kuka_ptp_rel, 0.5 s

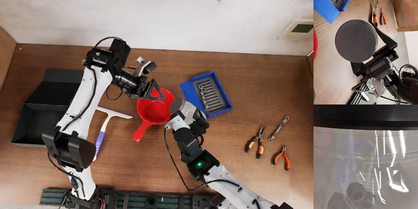R joints 40 70 29 9 41 -31, 322 -124 163, 91 -9 -40, 26 -62 74, 80. L joints -15 117 119 -87 54 8, 348 17 276, -16 -79 -59, -35 -51 79, 94. Camera 59 0 901, 38 1 -92, 5 -100 1

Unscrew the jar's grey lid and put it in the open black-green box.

R: PTP_REL {A1 1.13, A2 -0.32, A3 -1.29, A4 2.06, A5 -0.39, A6 -3.48}
R: GRIP(38.3)
L: PTP_REL {A1 -1.70, A2 0.52, A3 -1.03, A4 3.04, A5 0.28, A6 -3.22}
L: GRIP(94.8)
